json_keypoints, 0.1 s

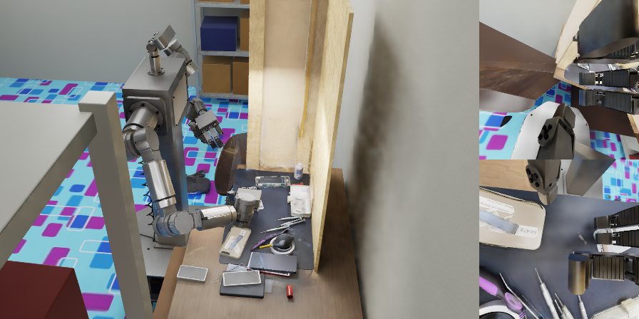R 353 -198 39, -24 -4 -97, -55 -81 18, 84, tips -60 -46 147, -83 -141 146, -62 -165 144, -6 -90 64. L 181 204 111, 22 -2 -98, 71 -68 17, 21, tips -57 92 118, -57 116 114, -34 142 123, -11 105 31. Camera 494 -1623 1291, -8 82 -56, 99 10 0
{"right": {"points": [382.6, -192.7, 155.7, 382.2, -155.6, 30.2, 324.6, -240.6, 48.6], "thumb": [-59.6, -46.4, 147.5], "index": [-83.4, -140.6, 145.8], "middle": [-62.4, -164.9, 143.9], "ring": [-5.6, -90.2, 64.1]}, "left": {"points": [154.4, 206.0, 227.9, 195.7, 189.6, 114.5, 166.3, 217.8, 107.3], "thumb": [-57.1, 92.2, 118.4], "index": [-57.2, 116.4, 114.5], "middle": [-34.1, 141.6, 123.2], "ring": [-11.3, 104.8, 31.4]}}

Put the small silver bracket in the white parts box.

{"right": {"points": [383.0, -193.9, 154.9, 383.1, -156.8, 29.5, 325.5, -241.7, 47.6], "thumb": [-59.6, -46.8, 147.3], "index": [-83.5, -140.8, 145.8], "middle": [-62.5, -165.1, 143.9], "ring": [-5.7, -90.1, 63.9]}, "left": {"points": [154.5, 206.1, 227.8, 196.1, 189.3, 114.5, 165.9, 218.2, 107.1], "thumb": [-57.1, 92.7, 117.8], "index": [-57.2, 116.3, 114.4], "middle": [-33.9, 140.9, 122.9], "ring": [-11.3, 104.8, 31.3]}}
